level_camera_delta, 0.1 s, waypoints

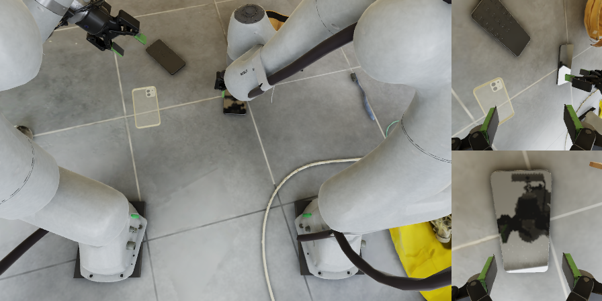R 71 878 522, 0 100 -1, 100 0 -2, 88. L -234 736 586, 57 82 1, 82 -57 1, 88. Camera 920, 3 94 35, 100 -4 0

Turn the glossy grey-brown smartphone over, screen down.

R494508506501501500500 L500500500501500501500
